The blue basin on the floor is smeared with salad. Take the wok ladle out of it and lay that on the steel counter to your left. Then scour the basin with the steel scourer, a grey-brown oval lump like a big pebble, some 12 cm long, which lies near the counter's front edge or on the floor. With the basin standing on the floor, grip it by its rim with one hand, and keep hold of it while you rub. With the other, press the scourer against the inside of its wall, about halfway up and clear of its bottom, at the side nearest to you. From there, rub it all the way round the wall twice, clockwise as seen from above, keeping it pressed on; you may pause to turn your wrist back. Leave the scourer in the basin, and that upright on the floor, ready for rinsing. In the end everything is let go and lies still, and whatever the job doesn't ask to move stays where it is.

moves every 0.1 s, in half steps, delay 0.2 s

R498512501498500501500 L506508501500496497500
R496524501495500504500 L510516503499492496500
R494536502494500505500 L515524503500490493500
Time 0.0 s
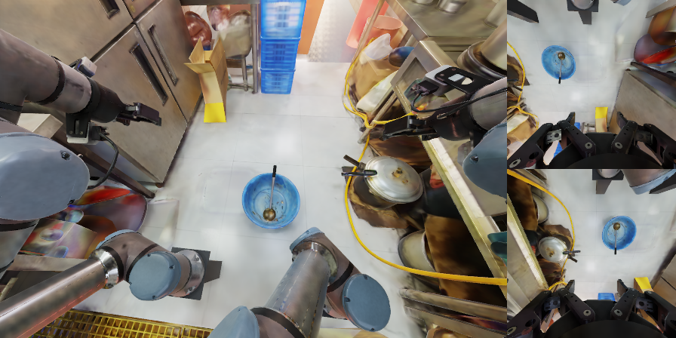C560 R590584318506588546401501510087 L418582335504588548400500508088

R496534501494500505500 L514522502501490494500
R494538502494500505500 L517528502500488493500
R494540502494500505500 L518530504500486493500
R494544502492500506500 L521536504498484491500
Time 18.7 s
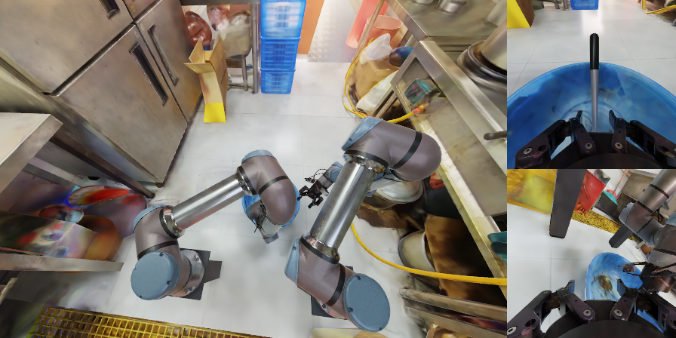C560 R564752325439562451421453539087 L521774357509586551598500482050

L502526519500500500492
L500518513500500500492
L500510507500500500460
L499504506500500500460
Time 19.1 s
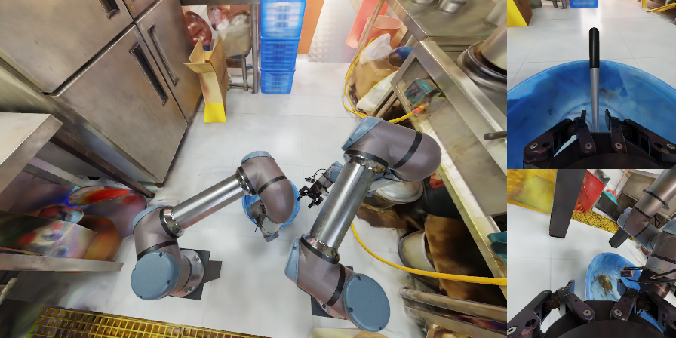C560 R564752325439562451421453539087 L522778360509586551598500482042

L500502503500500500460
L498500501500500500460
L498500501500500500476
L498500501500500500482
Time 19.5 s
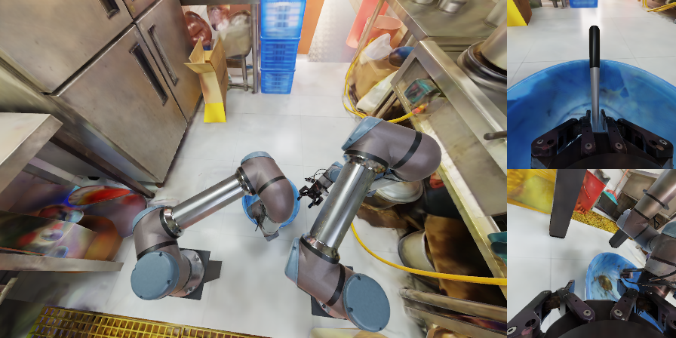C560 R564752325439562451421453539087 L522778360509586551598500482018

L498500501500500500482
L500500500500500500482
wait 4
L500484497
L499466496
L499438496
L504410495
L502392493
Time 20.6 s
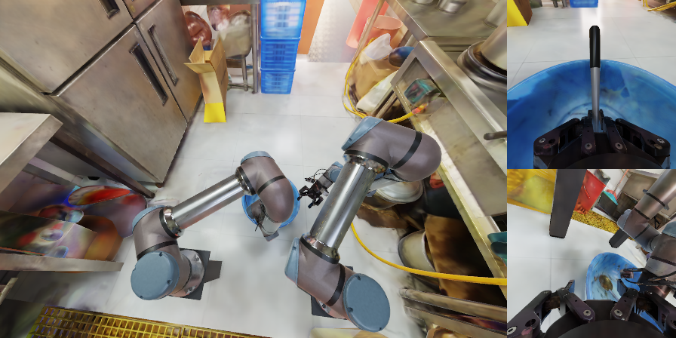C560 R564752325439562451421453539087 L521777360509586551598501482018

L502380493
L501378492
L501380492
L501408494
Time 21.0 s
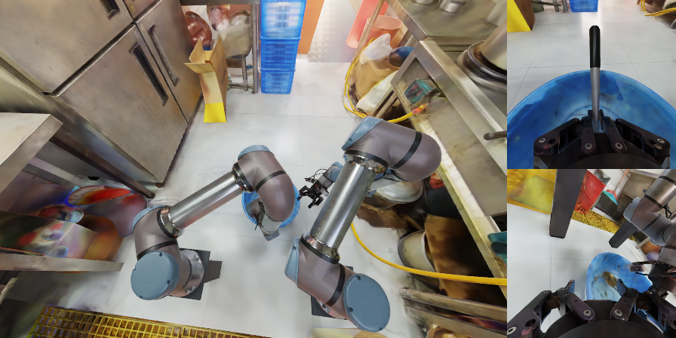C560 R564752325439562451421453539087 L521764359509586550598501482018

L500436497
L502462499
L503480500
L503490500
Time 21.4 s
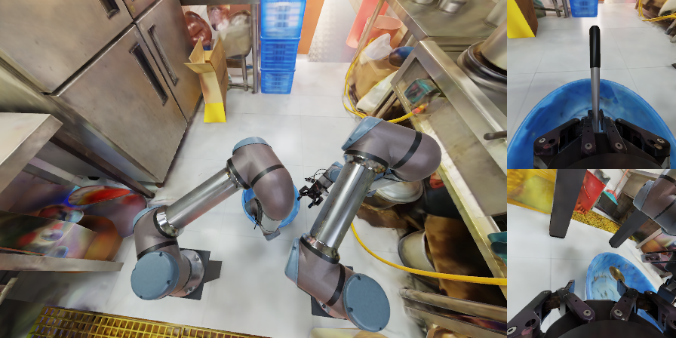C560 R564752325439562451421453539087 L521754358509586551598501482018

hold
hold
L501506502
L500506500
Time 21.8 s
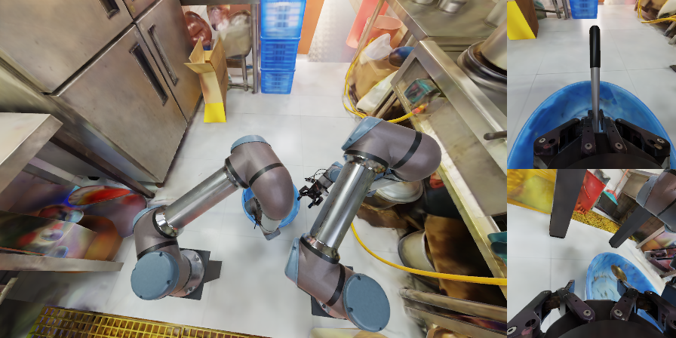C560 R564752325439562451421453539087 L521752358509586551598500482018

L500506500
L499506498
L499504498
hold
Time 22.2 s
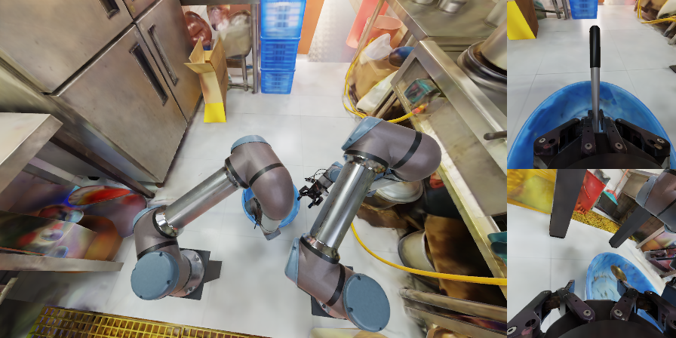C560 R564752325439562451421453539087 L521752358509586551598500482018

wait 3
L490478497
L482456496497498500490
L465416494496496498490
L450382491493496498490
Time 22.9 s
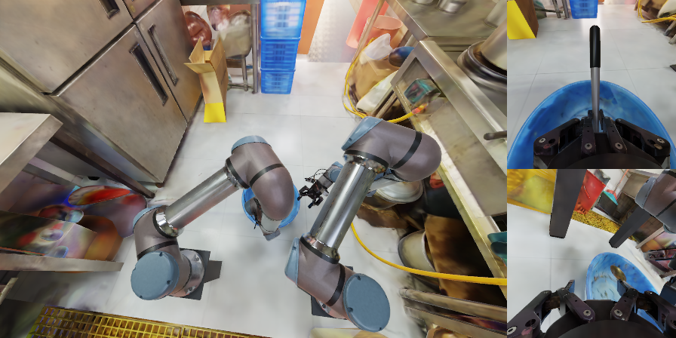C560 R564752325439562451421453539087 L521752358509586551598501482018

L437356488492494499490
L428338485490494500490
L443372488493494500490
L435370484492494499490
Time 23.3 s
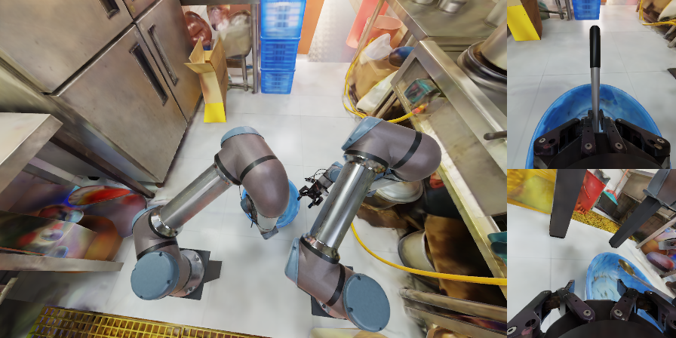C560 R564752325439562451421453539087 L515738357508587548599500484018

L427368483492494499490
L414360480492494499490
L402350477490492500490
L420384481493494500490
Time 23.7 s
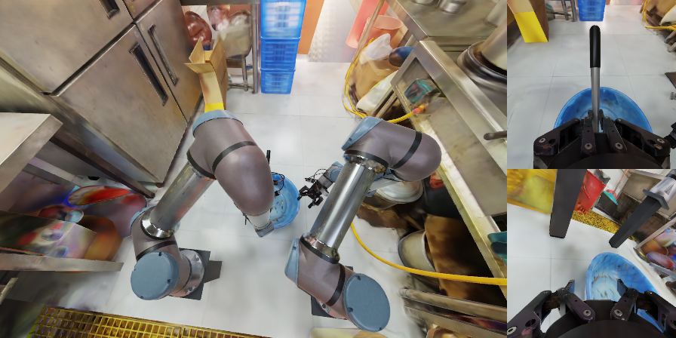C560 R564752325439562451421453539087 L507722355507589545599499486018

L413384479492494499490
L406384476492494499490
L394376473490494500490
L381368470489492499490
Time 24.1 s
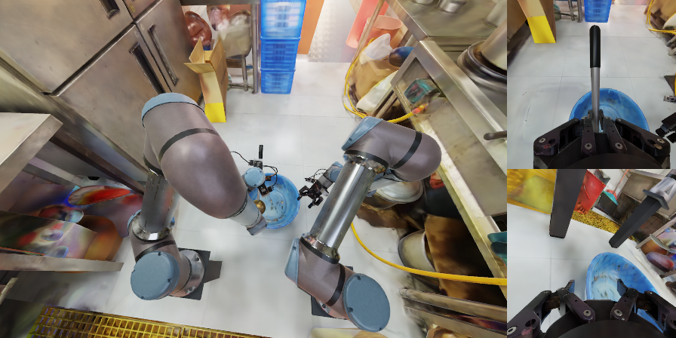C560 R564752325439562451421453539087 L496707352506590542599499489018

L406396476492494499490
L400396476492494499490
L394394473490494500490
L382384472490492500490
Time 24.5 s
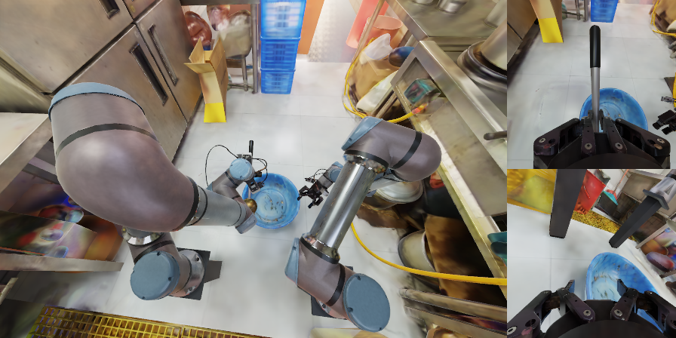C560 R564752325439562451421453539087 L484692349505592539600498492018

L372376468490492500490
L399404474492494499490
L395402472492494499490
L392398472490494500490
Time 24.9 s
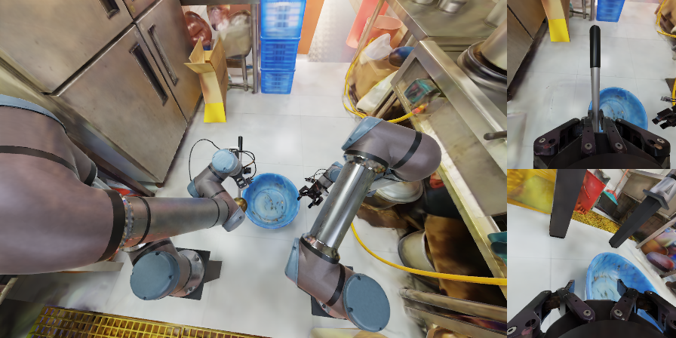C560 R564752325439562451421453539087 L470678346504593535600498495018

L383386469490494500490
L373376466490492500490
L402400474492494499490
L398398473492494499490
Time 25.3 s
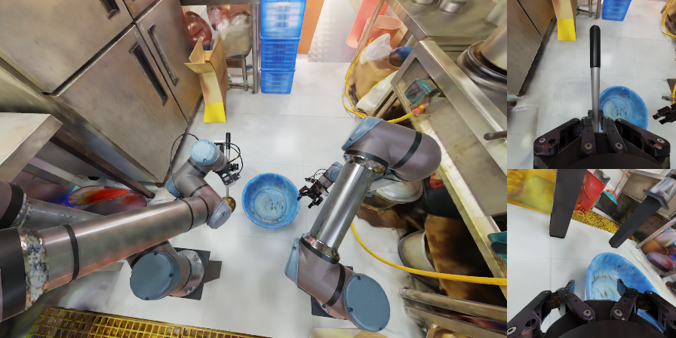C560 R564752325439562451421453539087 L457666343503595532600498497018

L394396471492494499490
L382386468490492500490
L372376465489492499490
L400402471492494499490
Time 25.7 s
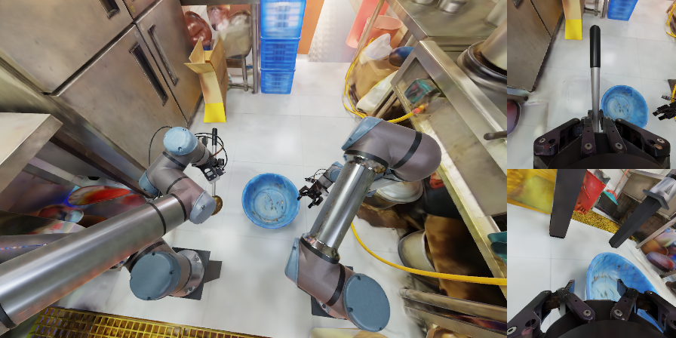C560 R564752325439562451421453539087 L444654340502596528600498500018

L397398468492494499490
L393396466492494499490
L382386462490492500490
L373378459490492500490
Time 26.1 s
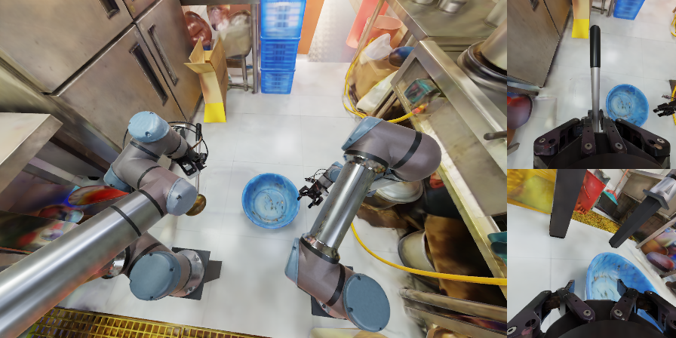C560 R564752325439562451421453539087 L431641336502597524600497503018

L400404466492494499490
L396402464492494499490
L392398462492494499490
L380390456492494499490
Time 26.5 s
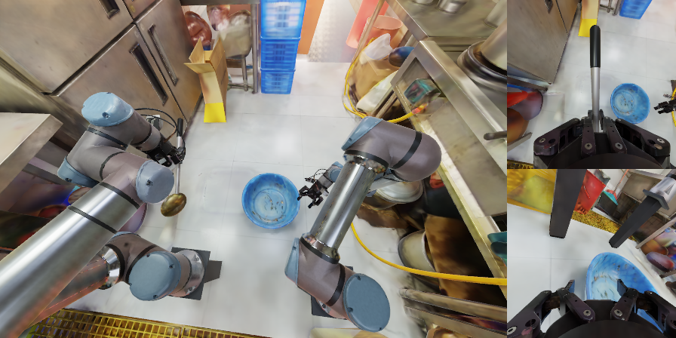C560 R564752325439562451421453539087 L417628332501598520600498506018

L371380450490492500490
L400406459492494499490
L397404455492494499490
L393404453492494499490
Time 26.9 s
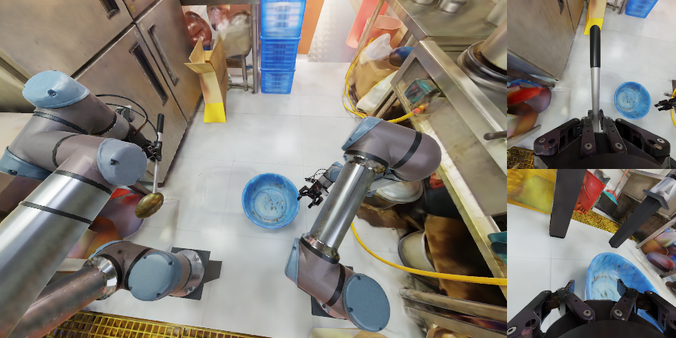C560 R564752325439562451421453539087 L403615327500599517600498509018

L381396448490494500490
L371388440490492500490
L399412451493494500490
L396412447492494499490
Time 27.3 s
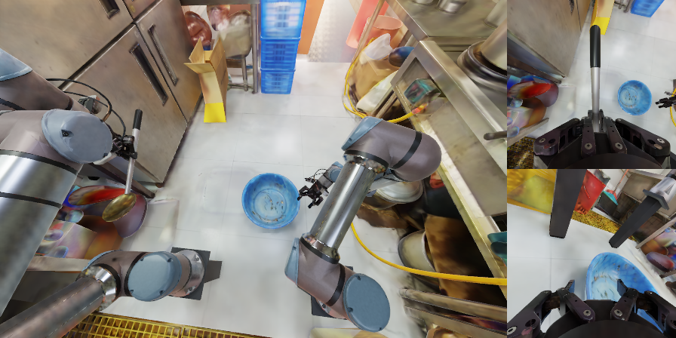C560 R564752325439562451421453539087 L390604322500599513599498512018

L393410443492494499490
L382404435492494499490
L371398425492494499490
L401420440493494500490
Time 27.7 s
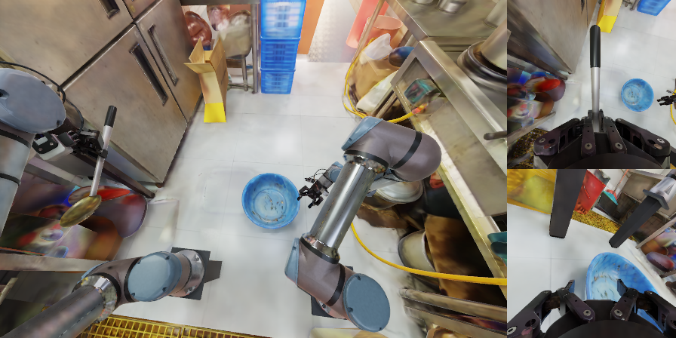C560 R564752325439562451421453539087 L377593315500600509599499514018

L397418435493494500490
L393416433492494499490
L381408428492494499490
L371400420492494499490
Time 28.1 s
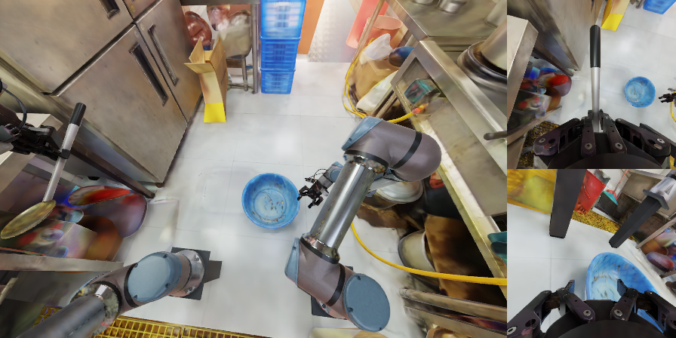C560 R564752325439562451421453539087 L364583308500600506599499517018

L398422437493494500490
L401424437493494500490
L402424439493494500490
L425442452494496499490
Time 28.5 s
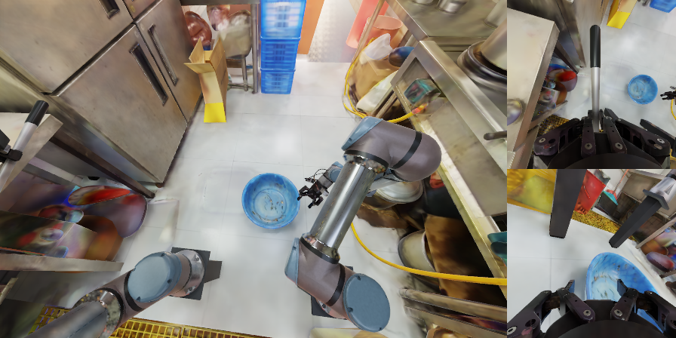C560 R564752325439562451421453539087 L350572299500600502598500519018

L446458466
L469476479
L483488488
L492494493
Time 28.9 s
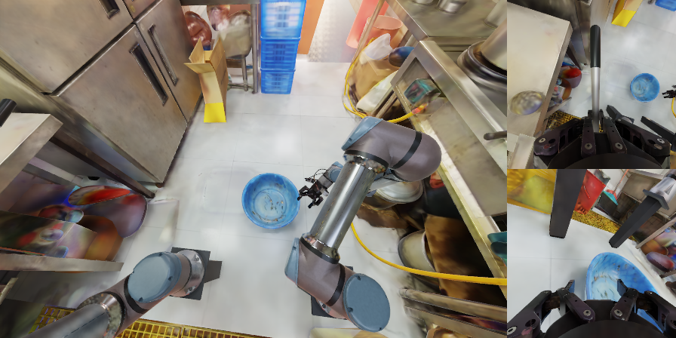C560 R564752325439562451421453539087 L342566294500600500598500521018

L496496495
hold
hold
hold
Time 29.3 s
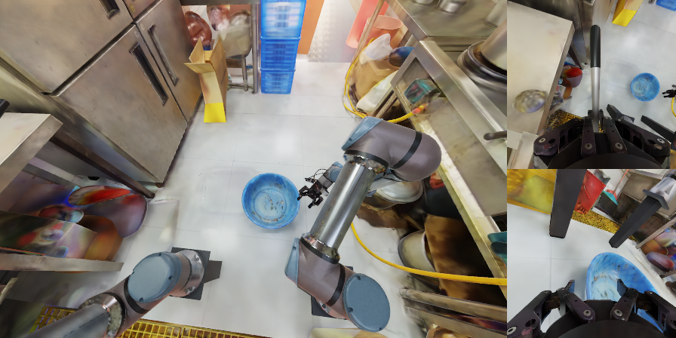C560 R564752325439562451421453539087 L340565293500600500598500521018

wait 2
L495498506500502500490
L479494519500508500490
L451488538500518500490
L418482558500528500490
L382482576500540500490
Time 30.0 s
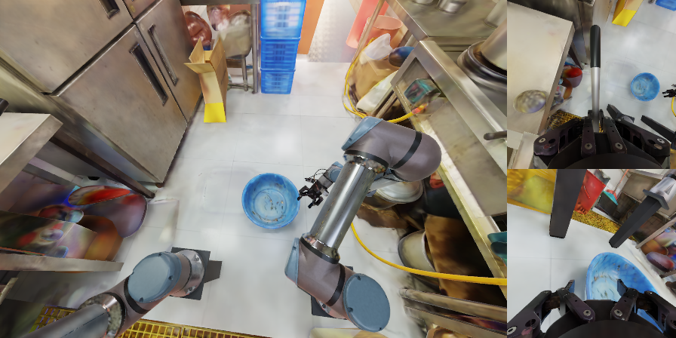C560 R564752325439562451421453539087 L339564294500600500598500519018

L348486592500550500490
L319496602500560500490
L294512606500566500490
L277532604500570500490
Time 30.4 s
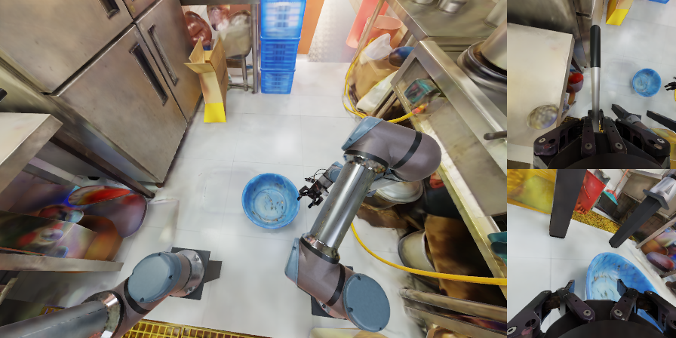C560 R564752325439562451421453539087 L324562304500600500600500502018

L266552597500572500490
L267572584500572500490
L276586569500568500490
L295594552500564500490
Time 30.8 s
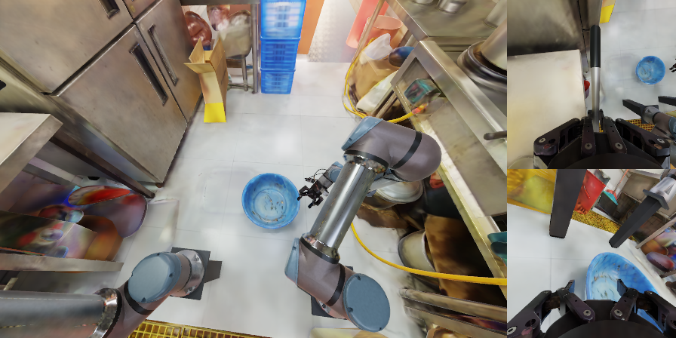C560 R564752325439562451421453539087 L298565317500600500596500473018

L320594538500556500490
L353586525500546500490
L393568515500534500490
L430546508500522500490
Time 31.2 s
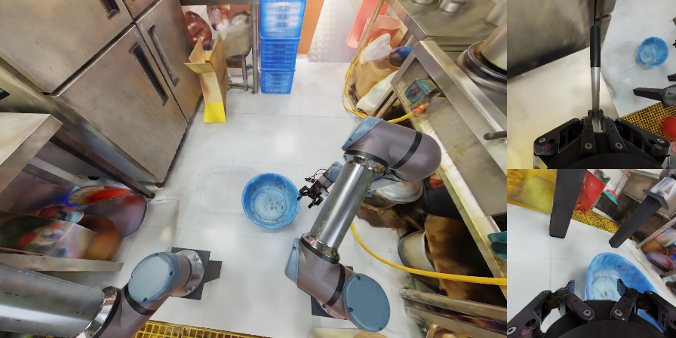C560 R564752325439562451421453539087 L274576323500600500586500449018

L460528503500512500490
L478516501500506500490
L490508500
L494504499
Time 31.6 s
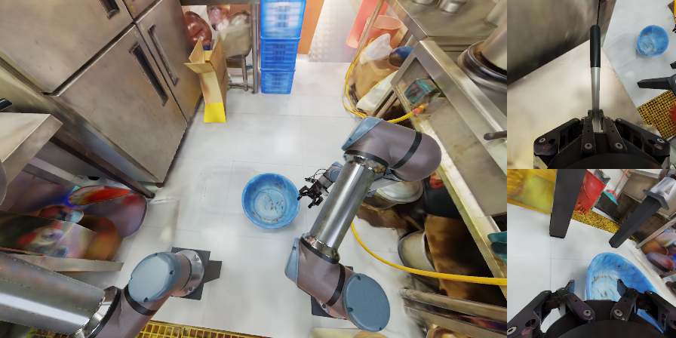C560 R564752325439562451421453539087 L266581324500600500581500442018

L497502500
hold
hold
L500504500
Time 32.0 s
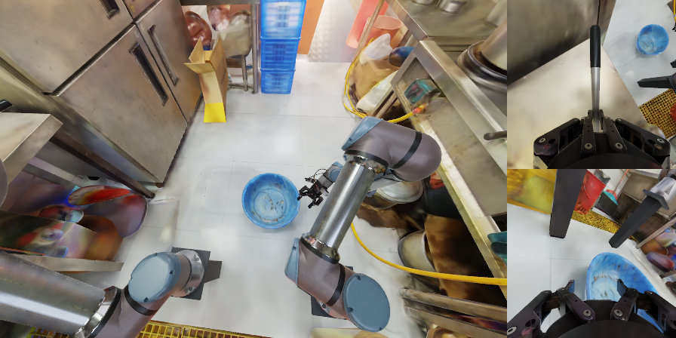C560 R564752325439562451421453539087 L265582324500600500581500441018

L500504500
L500506500
L502506499
L502504499
L502504499
L502504499
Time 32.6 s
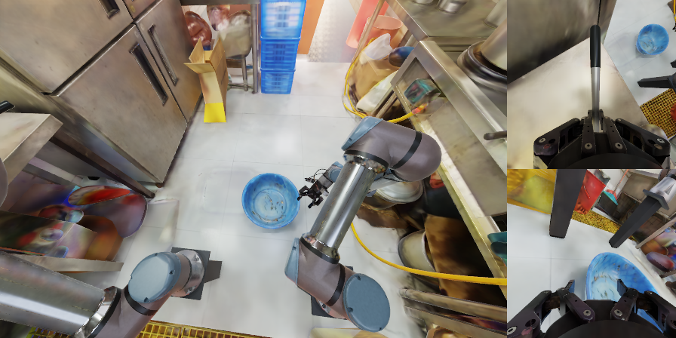C560 R564752325439562451421453539087 L265583324500600500581500441018

L503504500
hold
L504502499
L503502500
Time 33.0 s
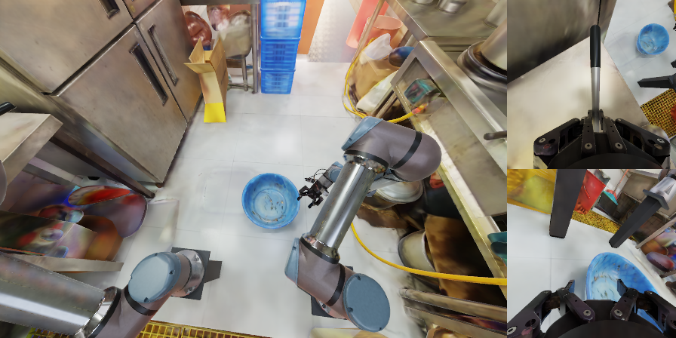C560 R564752325439562451421453539087 L265584324500600500581500441018

L503502500
L503504500
L502504499
L502504499
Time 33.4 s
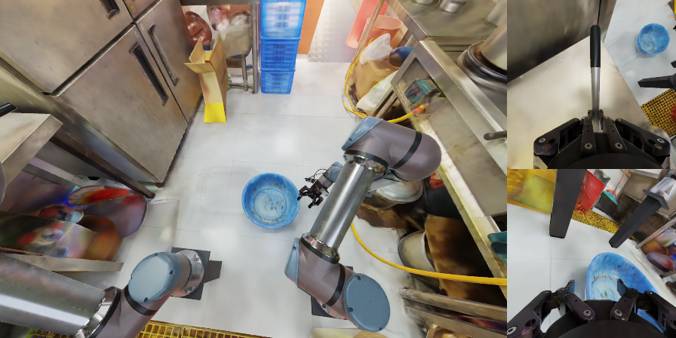C560 R564752325439562451421453539087 L265585324500600500581500441018

L502504499
L504504499
L504502499
L504502499
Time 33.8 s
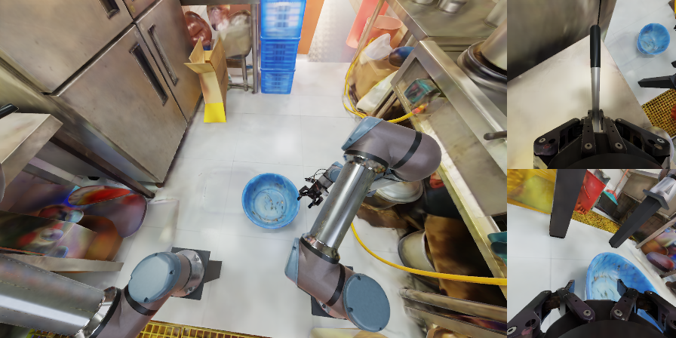C560 R564752325439562451421453539087 L265586324500600500581500441018

L503502500
L503502500
L503502500
L502502499
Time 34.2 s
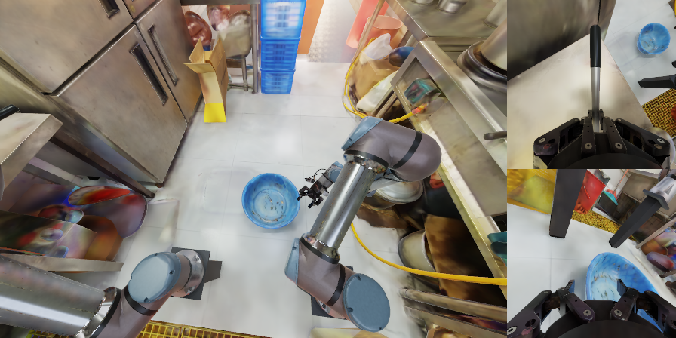C560 R564752325439562451421453539087 L265587324500600500581500441018

L502504499
L502504499
L503504500
hold
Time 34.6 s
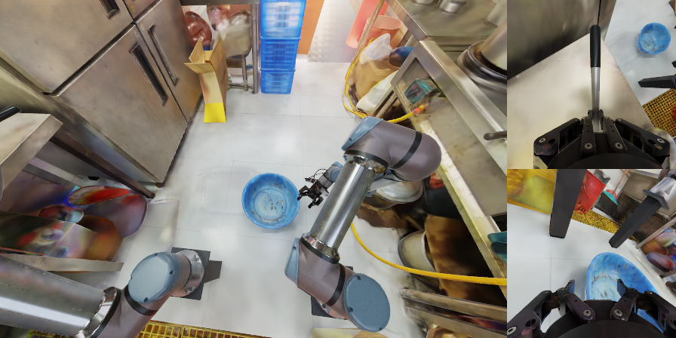C560 R564752325439562451421453539087 L265588324500600500581500441018

L503502500
L503502500
L503502500
L503502500
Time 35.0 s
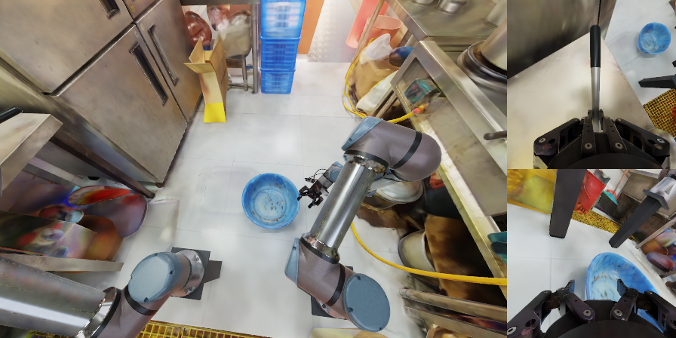C560 R564752325439562451421453539087 L265588324500600500581500441018

L502504499
L503504498
L503504498
L504504499
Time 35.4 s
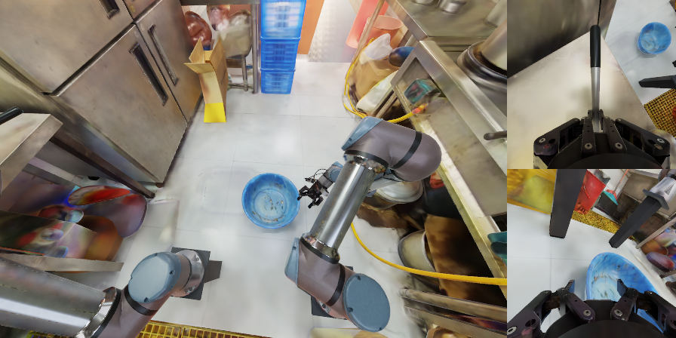C560 R564752325439562451421453539087 L265589324500600500581500441018

hold
L503502500
L503502500
L503502500
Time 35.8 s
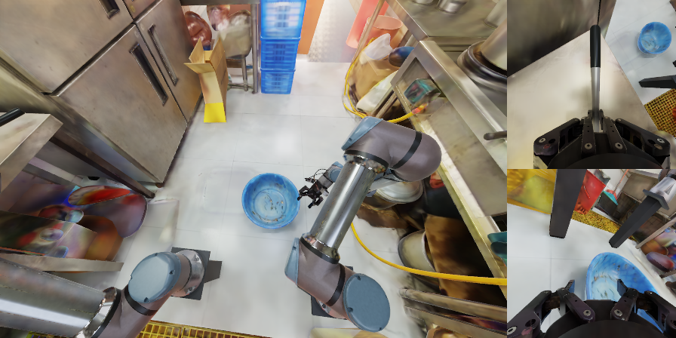C560 R564752325439562451421453539087 L265590324500600500581500441018

L503502500
L502504499
L502504499
L502504499
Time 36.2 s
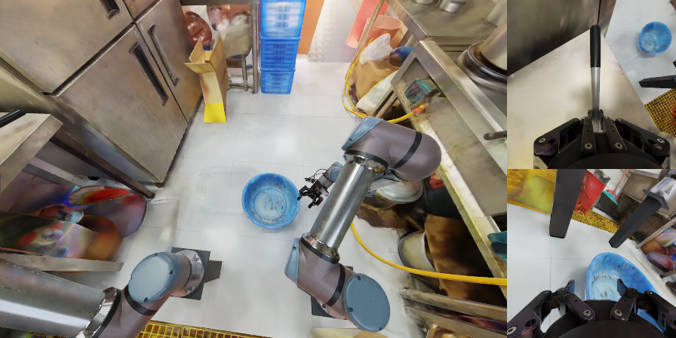C560 R564752325439562451421453539087 L265591324500600500581500441018

L503504500
hold
L503502500
L503502500
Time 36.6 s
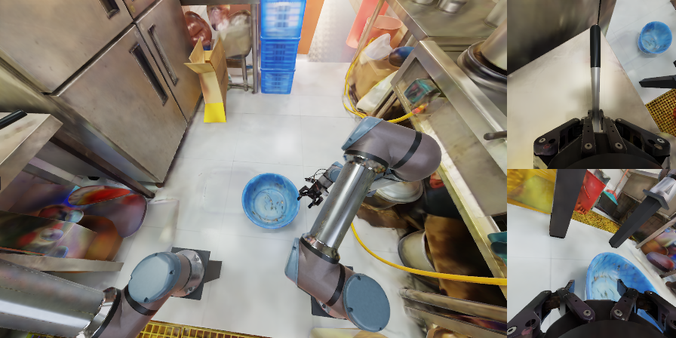C560 R564752325439562451421453539087 L265592324500600500581500441018

L503502500
L503502500
L502504499
L502504499
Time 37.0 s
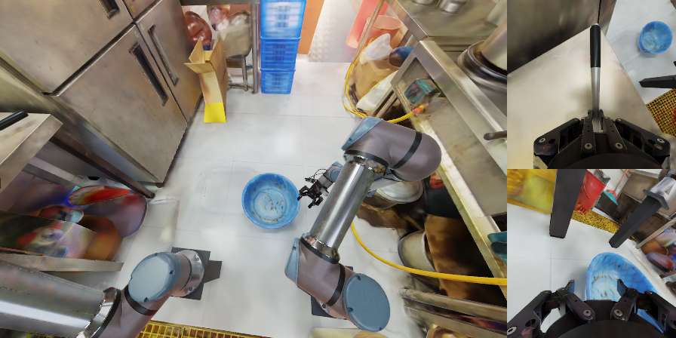C560 R564752325439562451421453539087 L265593324500600500581500441018

L502504499
L504504499
hold
L504502499
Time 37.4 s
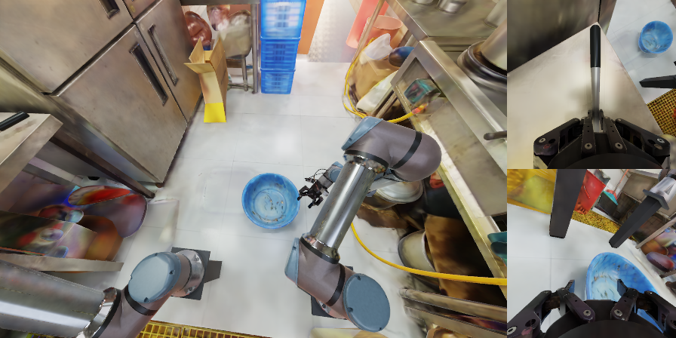C560 R564752325439562451421453539087 L265594324500600500581500441018

L503502500
L503502500
L503504500
L502504499
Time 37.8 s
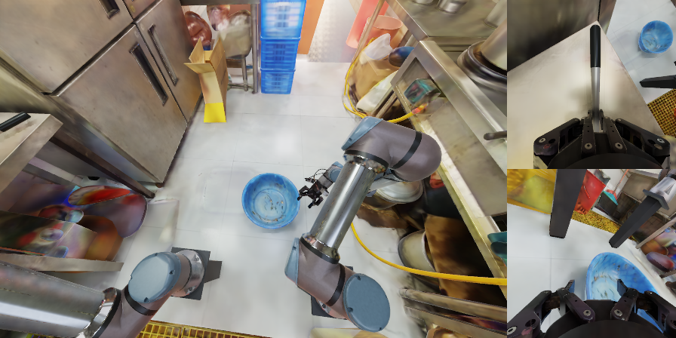C560 R564752325439562451421453539087 L265595324500600500581500441018

L502504499
L502504499
L503504500
hold
